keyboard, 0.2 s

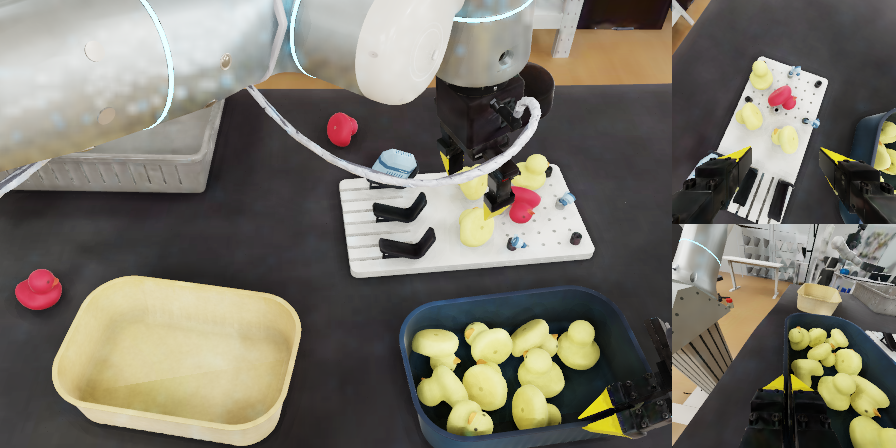R 241 628 307, -77 64 -4, -13 -10 99, 5. L 152 583 575, 13 99 5, 42 -1 -91, 76. Camera 683, -1 75 67, 100 1 0

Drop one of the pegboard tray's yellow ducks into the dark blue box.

R> x5 L> d2 f13 w1
